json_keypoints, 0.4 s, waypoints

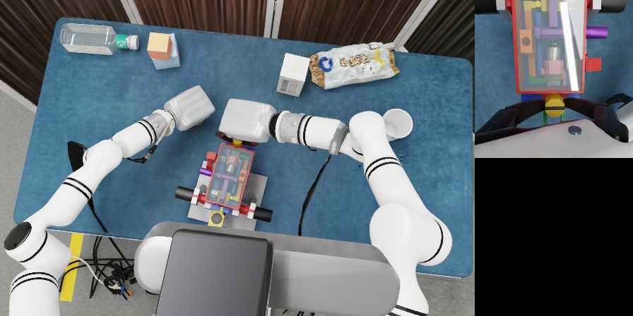R 438 11 165, -23 6 -97, 14 99 3, 20, tips -10 79 128, -8 123 134, -15 88 81, -33 87 76, -52 92 73. L 514 123 29, 0 -1 -100, 72 -69 1, 23, tips -7 75 137, -5 121 143, 6 89 89, 23 90 84, 42 97 82. Camera 197 -20 1105, 21 3 -98, 13 -99 0
{"right": {"points": [465.9, 3.4, 281.1, 435.4, -8.9, 164.0, 441.1, 30.3, 165.1], "thumb": [-10.1, 79.1, 127.6], "index": [-8.3, 122.7, 134.0], "middle": [-15.0, 88.0, 80.8], "ring": [-32.8, 87.3, 75.8], "little": [-51.9, 92.3, 72.8]}, "left": {"points": [513.3, 123.9, 148.7, 529.2, 108.1, 28.8, 498.3, 137.7, 28.5], "thumb": [-7.3, 75.1, 136.7], "index": [-5.5, 121.4, 143.3], "middle": [5.6, 88.9, 88.8], "ring": [23.4, 89.9, 84.1], "little": [41.9, 96.8, 81.7]}}

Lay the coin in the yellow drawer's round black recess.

{"right": {"points": [465.3, 3.4, 281.2, 436.8, 0.2, 164.2, 439.8, 21.3, 164.9], "thumb": [-10.0, 78.9, 127.7], "index": [-8.3, 122.5, 134.0], "ring": [-32.8, 87.3, 75.9]}, "left": {"points": [512.0, 125.1, 165.1, 519.1, 117.7, 45.2, 504.6, 131.5, 45.1], "thumb": [-7.3, 75.0, 136.8]}}
